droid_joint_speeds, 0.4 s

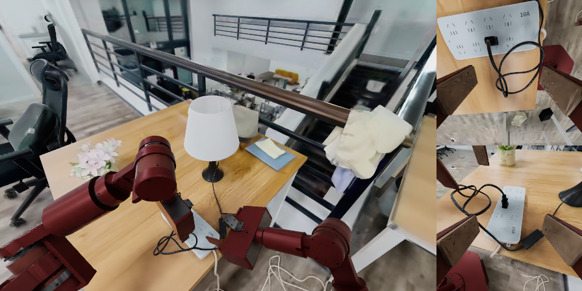R joints 153 -93 -108 -91 41 77 -31, 567 -1 126, 41 71 -57, 87 -50 0, 74. L joints -10 101 -31 -74 -60 115 -23, 558 117 148, -1 -1 -100, -76 -65 1, 74. Base. Camera 312 1 646, 78 0 -63, 1 -100 1

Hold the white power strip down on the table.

[0.00, 0.00, 0.00, 0.00, 0.00, 0.00, 0.00, 0.00, 0.00, 0.00, 0.00, 0.00, 0.00, 0.00, 0.00, 0.00, 0.039, -0.034, 0.042]
